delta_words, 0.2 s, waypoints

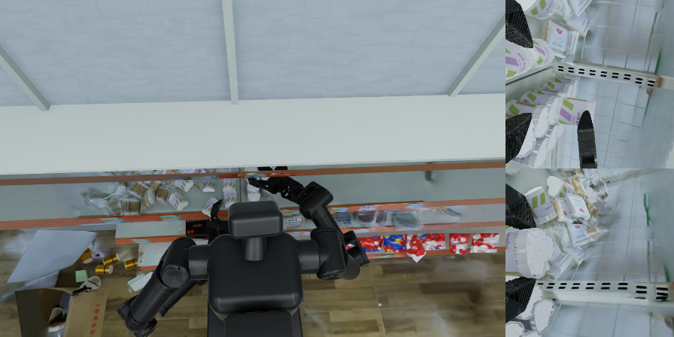R -1 1145 646, -74 32 59, 64 9 76, 53. L -94 1198 526, 24 8 97, 96 -15 -23, 78. Camera 1289, 0 87 50, 100 0 0

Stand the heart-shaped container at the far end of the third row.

R right 49 up 1 away 44 tipaway 2 close 12 L left 8 up 6 near 2 tipnear 12 cw 4 tipleft 3 open 1
